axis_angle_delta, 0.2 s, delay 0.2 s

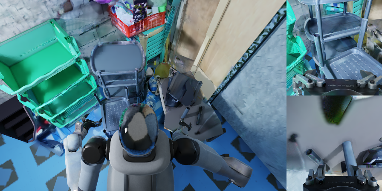R 301 -367 108, 63 -39 -67, 61 79 10, 57. L 299 333 221, 79 -21 -58, -28 -96 -4, 103. Camera -142 -14 1370, 47 0 -88, 1 -100 0

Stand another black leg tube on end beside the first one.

right position: 0.1 -4.6 -0.8; rotation: 0.33 0.77 0.55 5.7; gripper: 6.1
